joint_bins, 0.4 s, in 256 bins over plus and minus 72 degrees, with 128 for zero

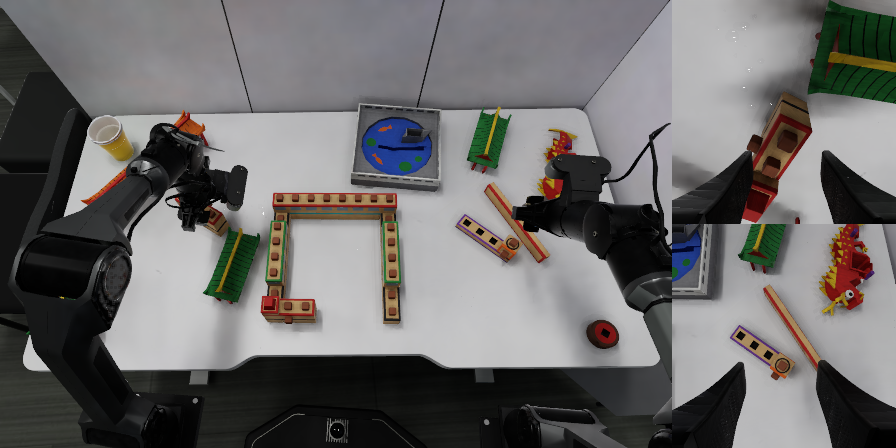R joints -2 75 -51 -2 39 2, 328 -332 204, 52 -4 -85, -8 -100 0, 51. L joints -10 112 -79 9 58 81, 388 273 94, 5 12 -99, -100 7 -5, 51. Camera 2 -5 852, 42 2 -91, 1 -100 -2

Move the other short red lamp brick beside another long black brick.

128 128 128 128 129 128 132 129 127 124 128 131 72 132
